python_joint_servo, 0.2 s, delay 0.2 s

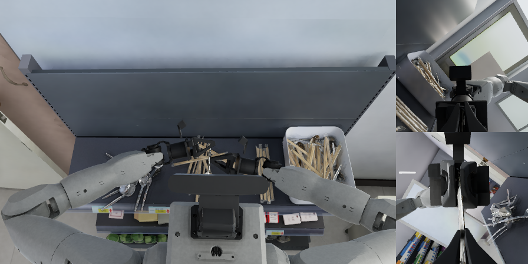R joints -36 -57 76 111 -102 -6 35, 414 -5 230, 15 98 10, 57 0 -82, 5. L joints 41 57 -75 -110 106 7 33, 461 2 268, 18 -98 12, -59 -1 81, 5. Camera -48 19 1330, 46 3 -89, 2 -100 -2
right.servo_j([-0.637, -1.003, 1.332, 1.946, -1.777, -0.103, 0.603])
right.gripper.move(0.005)
left.servo_j([0.717, 1.002, -1.309, -1.926, 1.853, 0.115, 0.573])
left.gripper.move(0.005)

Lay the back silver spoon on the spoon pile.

right.servo_j([-0.637, -1.004, 1.332, 1.945, -1.774, -0.103, 0.598])
right.gripper.move(0.000)
left.servo_j([0.714, 1.002, -1.311, -1.924, 1.854, 0.123, 0.579])
left.gripper.move(0.000)
